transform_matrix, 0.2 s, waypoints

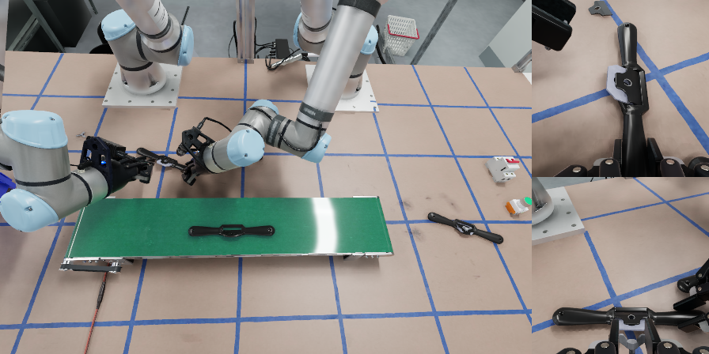R 402 -264 88, -72 30 -62, 38 92 -1, 24. L 379 -172 15, -28 -61 -74, -91 41 1, 25. Camera 808 13 706, -50 7 -86, 3 100 6
right matrix: -0.574 0.384 -0.723 0.402 0.245 0.923 0.296 -0.264 0.781 -0.007 -0.624 0.088; gripper: 0.024
left matrix: -0.301 -0.912 -0.280 0.379 -0.680 0.411 -0.607 -0.172 0.669 0.008 -0.744 0.015; gripper: 0.025

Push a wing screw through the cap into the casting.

right matrix: -0.561 0.392 -0.729 0.405 0.256 0.920 0.297 -0.259 0.787 -0.020 -0.617 0.089; gripper: 0.000
left gripper: 0.000
